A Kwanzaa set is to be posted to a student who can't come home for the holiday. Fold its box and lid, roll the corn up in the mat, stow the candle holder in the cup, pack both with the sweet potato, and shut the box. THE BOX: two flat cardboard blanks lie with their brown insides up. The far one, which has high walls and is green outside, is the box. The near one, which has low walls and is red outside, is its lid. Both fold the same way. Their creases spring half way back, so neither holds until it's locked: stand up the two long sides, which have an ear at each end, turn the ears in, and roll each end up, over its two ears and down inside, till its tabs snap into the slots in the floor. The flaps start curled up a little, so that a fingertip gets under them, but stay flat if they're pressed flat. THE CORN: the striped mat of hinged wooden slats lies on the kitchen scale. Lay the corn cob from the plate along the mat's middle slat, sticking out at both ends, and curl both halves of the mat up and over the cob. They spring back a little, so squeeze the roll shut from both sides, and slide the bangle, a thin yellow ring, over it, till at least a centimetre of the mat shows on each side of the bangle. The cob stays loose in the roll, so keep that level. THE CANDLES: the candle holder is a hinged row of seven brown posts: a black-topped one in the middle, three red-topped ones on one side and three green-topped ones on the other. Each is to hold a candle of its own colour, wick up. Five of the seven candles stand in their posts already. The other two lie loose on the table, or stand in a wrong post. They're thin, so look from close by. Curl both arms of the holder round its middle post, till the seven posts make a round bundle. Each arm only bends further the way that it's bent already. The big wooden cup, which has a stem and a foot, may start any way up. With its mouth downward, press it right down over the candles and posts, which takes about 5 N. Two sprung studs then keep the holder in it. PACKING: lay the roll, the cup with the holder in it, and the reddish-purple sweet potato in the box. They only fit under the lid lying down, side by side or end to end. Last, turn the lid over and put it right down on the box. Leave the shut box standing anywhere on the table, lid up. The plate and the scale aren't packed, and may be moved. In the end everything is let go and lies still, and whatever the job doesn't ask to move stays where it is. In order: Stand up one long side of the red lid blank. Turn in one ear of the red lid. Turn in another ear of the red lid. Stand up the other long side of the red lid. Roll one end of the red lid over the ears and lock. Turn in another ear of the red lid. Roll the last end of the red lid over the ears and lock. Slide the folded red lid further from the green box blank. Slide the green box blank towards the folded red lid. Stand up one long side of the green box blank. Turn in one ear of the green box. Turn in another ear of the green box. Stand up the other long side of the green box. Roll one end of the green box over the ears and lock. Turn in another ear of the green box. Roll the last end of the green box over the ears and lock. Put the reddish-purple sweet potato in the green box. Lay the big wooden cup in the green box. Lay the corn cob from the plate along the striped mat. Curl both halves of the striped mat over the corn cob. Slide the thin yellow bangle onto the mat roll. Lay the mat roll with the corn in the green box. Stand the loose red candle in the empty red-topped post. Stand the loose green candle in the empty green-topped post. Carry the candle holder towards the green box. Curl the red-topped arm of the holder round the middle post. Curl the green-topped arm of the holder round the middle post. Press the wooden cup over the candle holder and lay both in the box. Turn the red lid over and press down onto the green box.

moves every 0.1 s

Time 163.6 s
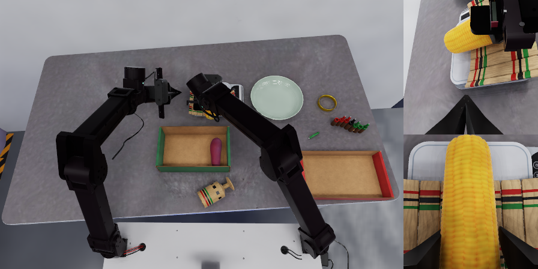C565 R505708374501587549600501496052 L476692379571558541499558419000

R498497500
R498497501
R498497501
R498486499501499501512
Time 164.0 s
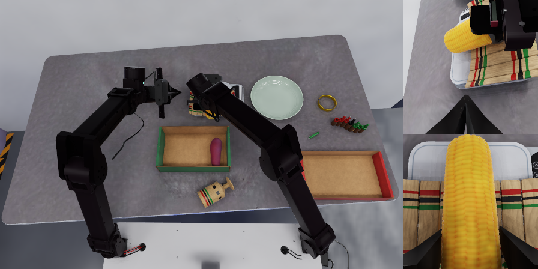C565 R505708374501587549600501496052 L476692379571558541499558419000

R498475497501499500512
R499459494501498500507
R500450492502497500500
R506462494504491498500
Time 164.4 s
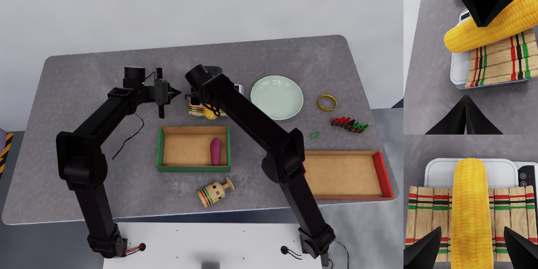C565 R505694372500586551600501498062 L476692379571558541499558419000

R510479497506485496500
R512492502508481495500
R511495506509479496500
R509493507510478497500
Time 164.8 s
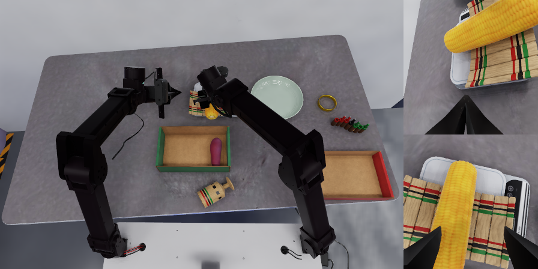C565 R511692372494583556598494519062 L476692379571558541499558419000

R508493507511477497500
R508493506511477496496
R508493507512477496500
R508493506511477497495
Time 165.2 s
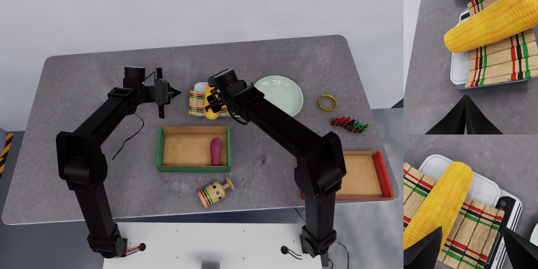C565 R517692373483577562589485542060 L476692379571558541499558419000

R508493506511476497500
R508492505511476497495
R507492505512476496500
R507492504512476496500
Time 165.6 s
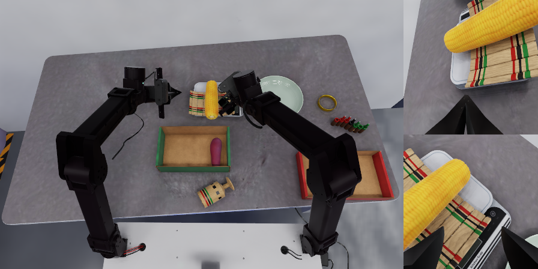C565 R522692375472572563577477560056 L476692379571558541499558419000

R508493504512476496500
R508493504511476496494
R507493503511476496494
R506494501511476497489
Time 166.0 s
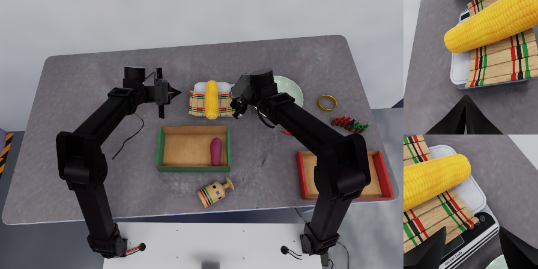C565 R527693377460568562557466575052 L476692379571558541499558419000

R506495500512476497492
R505497500512476496483
R504498499511475496487
R500499499508483498492
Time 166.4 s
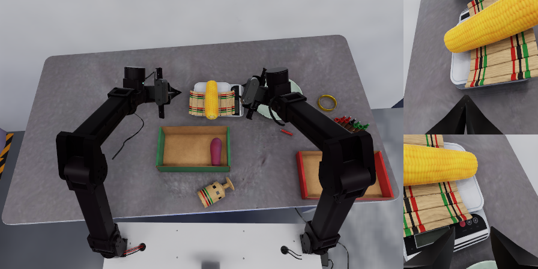C565 R531693378447563557533454582035 L476692379571558541499558419000

R499501498506485498482
R498501497507484498482
R501502497506484498489
R500502497506484499481
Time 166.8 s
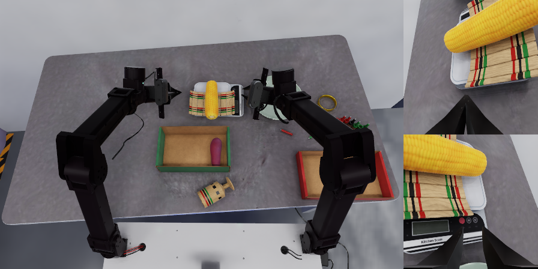C565 R533695378441561552518447583013 L476692379571558541499558419000

R499502496506484499481
R500503496506484498492
R499501496505487499500
R497499496503492501500
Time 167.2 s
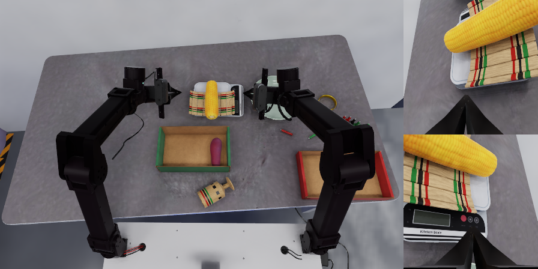C565 R534696378436561547505442581000 L476692379571558541499558419000

R495497497501495502500
R495497497500497502500
R496497497500497502500
R496498497500497502500
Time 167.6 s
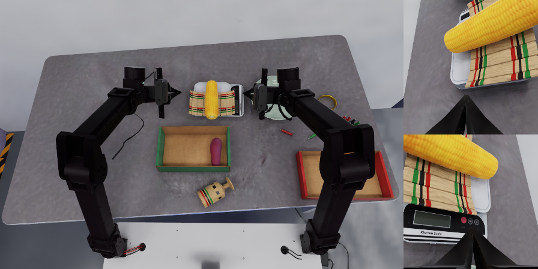C565 R533696377434560546503442581000 L476692379571558541499558419000

R497498498
R498499499
hold
hold
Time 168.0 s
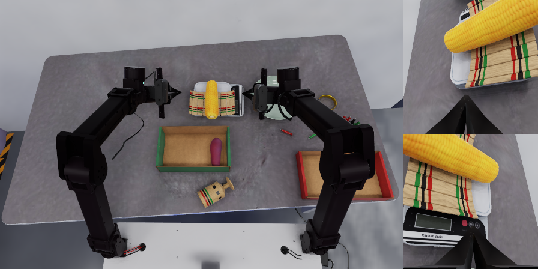C565 R533696377433559545503442581000 L476692379571558541499558419000

hold
R498512500 L502515500
R496524501 L503530500
R495528501 L503536499
R493523502 L506529499
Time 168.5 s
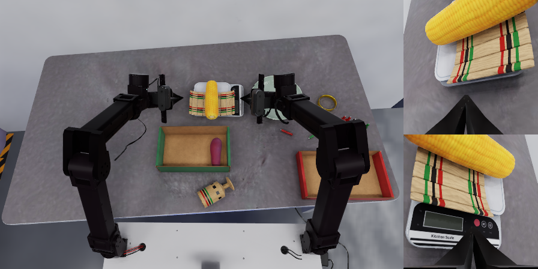C565 R531704377432560543502442582000 L477701379571558540498558418000

R492520503 L508522501
R488515503 L513515500
R485509502 L515509499
R483501503 L517502499
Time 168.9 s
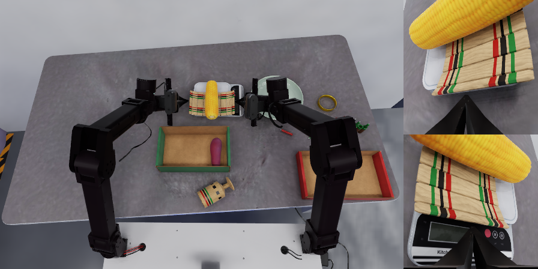C565 R526709377432559543501442581000 L482706379571558540498559419000

R484499503 L516501500
R488495503 L513495500
R490490502 L512489500
R490485501 L511484499
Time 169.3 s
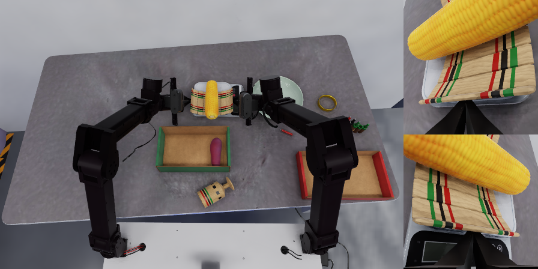C565 R523708377433560544502442581000 L486706379570559541498558419000

R490481501 L511480499
R487478501 L512479498
R487479501 L514480498
R486482500 L515483498
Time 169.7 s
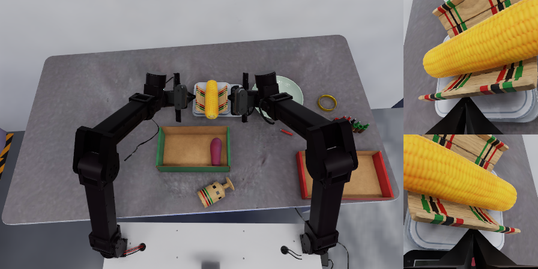C565 R518701378433560544501442581000 L490699379570558541498559419000

R486485501 L515486498
R484488501 L516490498
R483491501 L517492498
R484496501 L516495498
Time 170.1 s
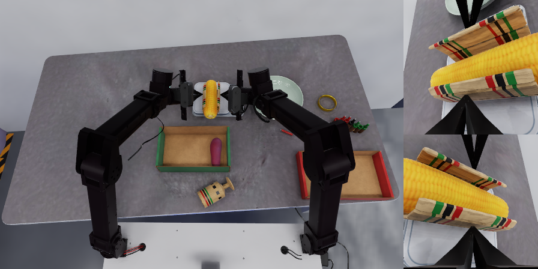C565 R512697378433560544501442581000 L496695379570558541498559419000

R487500501 L513501498
R492502501 L509503499
R492498501 L508500499
R490496501 L509496499
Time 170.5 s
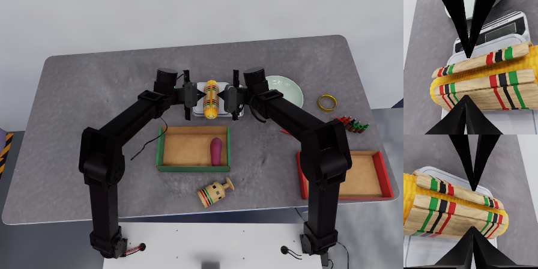C565 R509697378433559544502441581000 L499695379570558541498559419000

R489496501 L510496499
R490498501 L509498498
R494500500 L506501499
R497501500 L503502499
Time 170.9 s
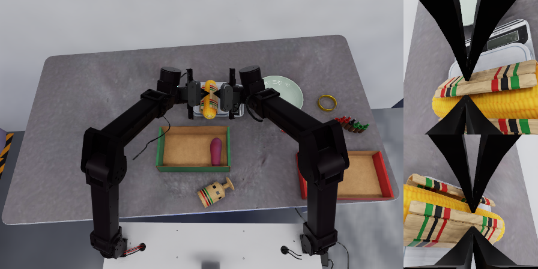C565 R507695378433559545502441581000 L502694379570558541498559419000

R498502499 L503501499
R498501499 L503500499
R498502499 L502500499
R498502499 L502500499
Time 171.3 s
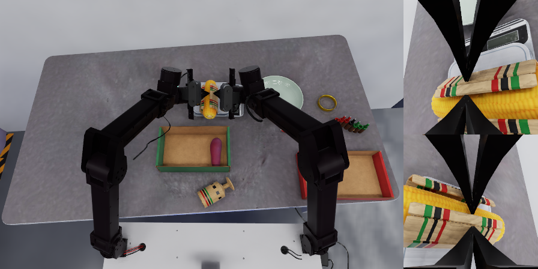C565 R506695378433559545502441581000 L502694379570559541498559419000

R498501499 L503500499
R498501499 L503499499
L502499499
L502499499
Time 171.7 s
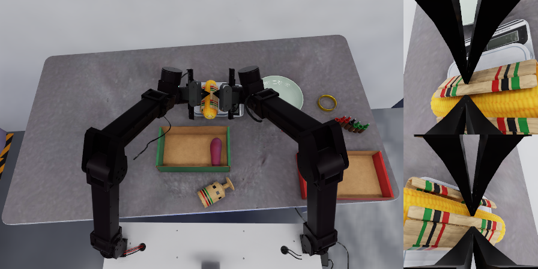C565 R506696378433559545503441581000 L502694379570559541499558419000

hold
hold
hold
hold
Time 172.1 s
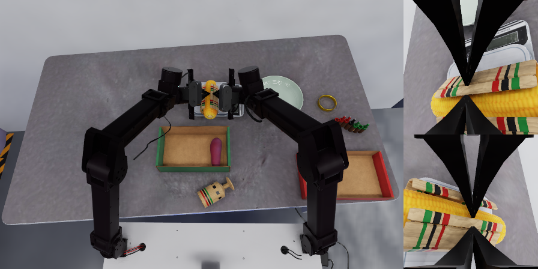C565 R506696378433560545502442581000 L502694379570559541498558419000

R505491499 L495490499
R511482498 L490481499
R522475494499501501514 L484477497499498499514
R532470494500504501506 L479479496499494499507
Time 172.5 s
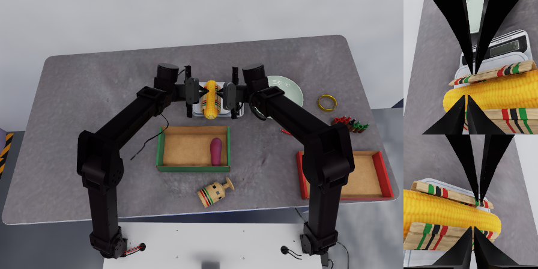C565 R510691376433560544504444583004 L500687377572557541500559419006

R527478495500504500500 L482490496498493500500
R528491497497510500500 L489497497495489499500
R533499498493515501505 L492500498493484498505
R540499502491520501511 L495499498493480497512
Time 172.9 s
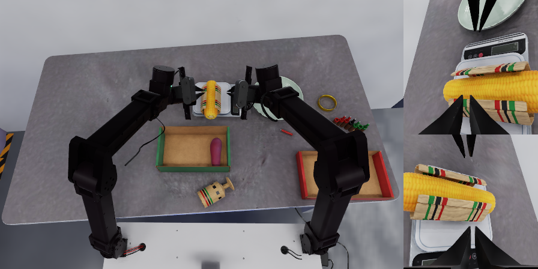C565 R520688374438562547514450585006 L498685375568557546512553416009

R541498503491521502511 L496498499493479496510
R541499502491521502512 L496499501493478496511
R541500502491521501509 L495500501492477496508
R541500502491522501512 L496501501492477496512
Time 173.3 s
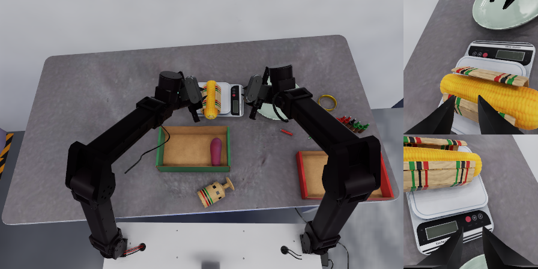C565 R532689374447567552533460585019 L498684373561558554532545416022

R541500501491522501509 L496501501493477496509
R542500500491521501512 L496501501493477496512
R542499500491521501508 L496500500493477496508
R542499500491521501512 L495500500492477495512
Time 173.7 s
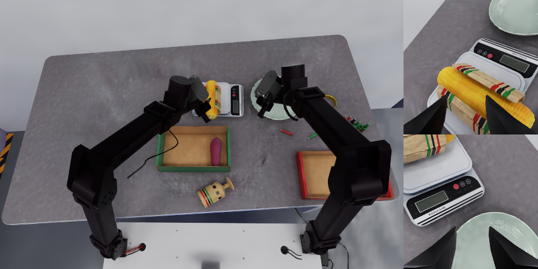C565 R547691374461574554557473578033 L500685372549561563557533425038

R541499500492521501509 L494501499492477496508
R541498500492521501512 L494501500492477496512
R541498500492521501508 L496500500493477496508
R542498500491522501512 L495501500492477496512
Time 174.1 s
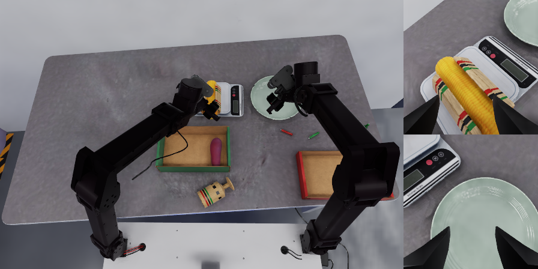C565 R561692373472580553575484564046 L500685370537564567576521438052

R542500499491521501509 L494502500492477497509
R542501498491521501512 L494502499492476497512
R541502498490521500509 L494502499492476497508
R541501498490521500512 L494503498492477497512
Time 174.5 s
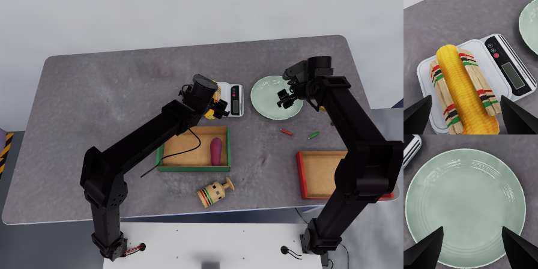C565 R574693373483586548589492545059 L502686369524570567590509458066

R541502497490521500509 L493502498493477497509
R542502497490521501512 L493502498493477497512
R542502497490521501509 L494502498493477497508
R542502496490521500511 L493502498492477498512
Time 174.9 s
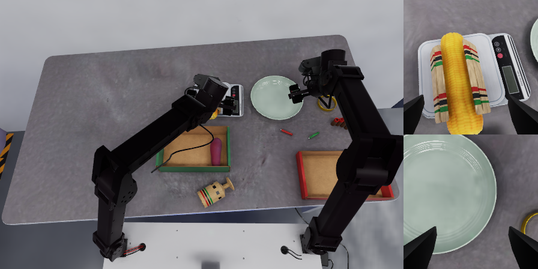C565 R586694373490591541597499525071 L502686367514575565598501478079

R541502495490520500508 L493502497492477498509
R540503495490520500510 L491502499496484500505
R541504494490521500507 L489502501499491502500
R539506494490519500507 L489500503501496503500
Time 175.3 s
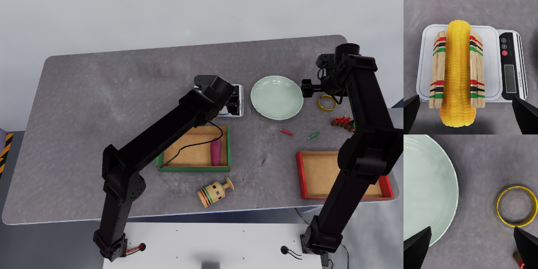C565 R600696372498596529600503498082 L503687365507579560600495495087

R534506494491517499505 L490499504502497503500
R528506494493514499500 L491499504502497503500
R518502495496508499500 L491498505502497503500
R517501496497507498500 L493498503501498503500
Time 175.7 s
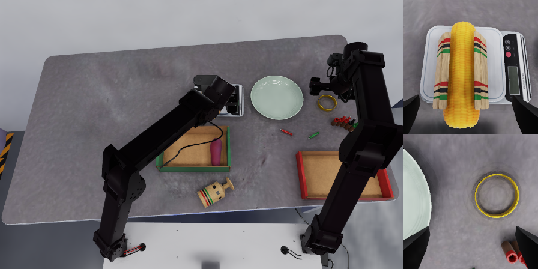C565 R607698371500598522599504483085 L502687365504579561600497497087

R517501498497506498500 L496499502
R518503497496507498500 L498500501
R517503496496506498500
R515502496497505498500
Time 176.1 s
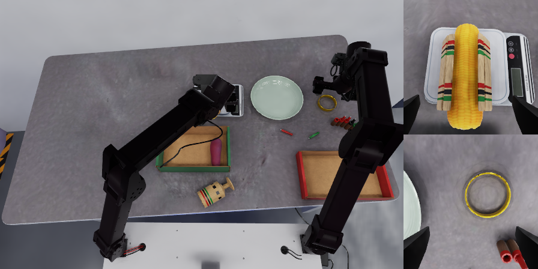C565 R610700371500598518597504477085 L501686365503579562600498498087

R514501497498505498500
R515501497497505498500
R515502497497505498500
R512501496498503498500
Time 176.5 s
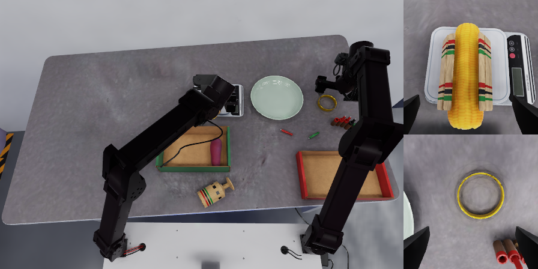C565 R613701371500599515596504472085 L501687365502579561600499498087

R509499496499502497500
R508498498500501497500
R508497498500501497500
R508496499500501497500
